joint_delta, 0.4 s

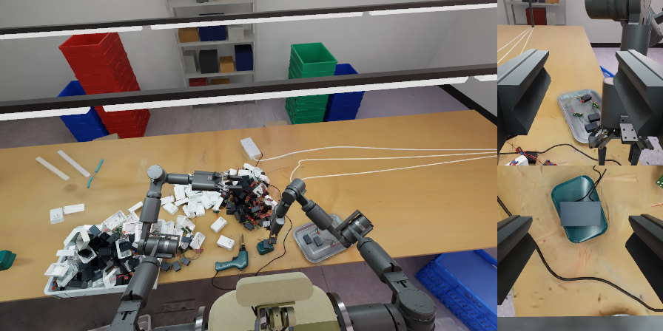R joints -27 91 47 -67 49 107 -38, 451 -74 139, 2 20 -98, 100 -8 0, 61. L joints -157 -92 102 -49 -92 88 63, 556 52 445, -9 -99 -14, -100 9 3, 43. Camera -98 48 1245, 69 -4 -73, -9 -100 -3

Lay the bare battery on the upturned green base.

R500495505492504502501502 L504499502492501498494501
